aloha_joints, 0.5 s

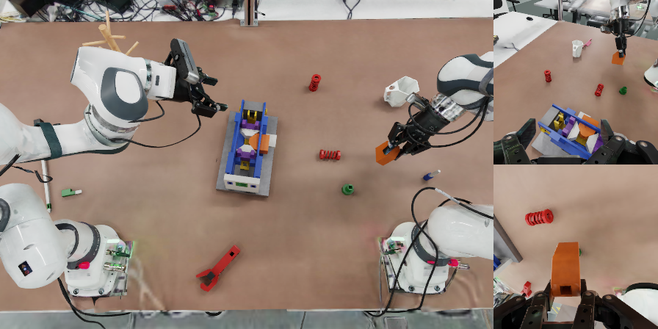R joints -3 -18 -2 -158 29 110 -7, 260 -437 179, -38 48 -79, -33 -87 -37, 33. L joints -55 -19 5 -144 -74 161 84, 362 91 356, 22 -76 -61, -94 -33 8, 85. Camera -86 22 1039, 34 0 -94, -1 -100 0
[-0.966, -0.338, 0.091, -2.518, -1.288, 2.817, 1.468, 1.00, -0.050, -0.317, -0.038, -2.753, 0.498, 1.919, -0.122, 0.39]

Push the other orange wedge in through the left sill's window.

[-1.006, -0.257, 0.091, -2.467, -1.440, 2.870, 1.640, 1.00, 0.183, -0.191, 0.012, -2.611, 0.891, 1.753, -0.379, 0.00]
